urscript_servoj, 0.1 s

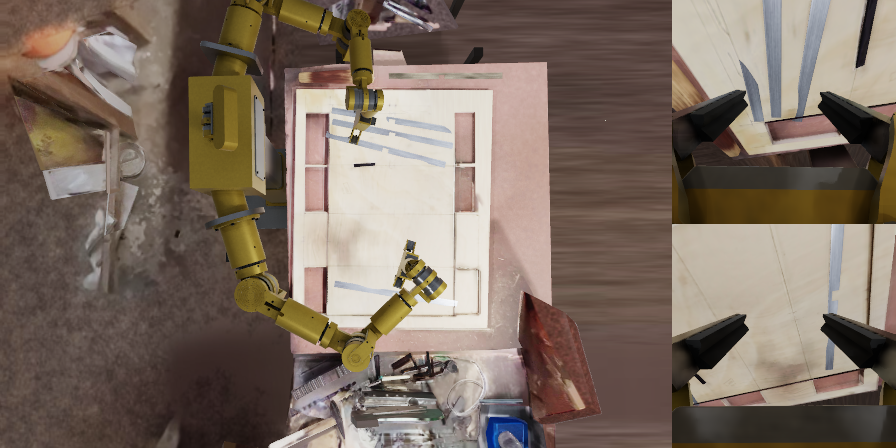R joints 5 46 1 -72 91 96 63, 473 -384 144, 0 1 -100, -32 -95 -1, 90. L joints 12 91 -15 -74 -85 104 -77, 317 112 81, -18 2 -98, -23 -97 3, 91. Camera 278 -312 2025, -2 4 -100, 100 -2 -2
servoj([0.0924, 0.8111, 0.0212, -1.2504, 1.5924, 1.6794, 1.0917]) # right
rq_move(4) # right
servoj([0.2017, 1.5968, -0.2671, -1.2946, -1.4791, 1.8106, -1.3459]) # left
rq_move(1) # left

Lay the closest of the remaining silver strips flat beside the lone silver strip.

rq_move(0) # right
servoj([0.1572, 1.6914, -0.1112, -1.0863, -1.4746, 1.6552, -1.2133]) # left
rq_move(0) # left
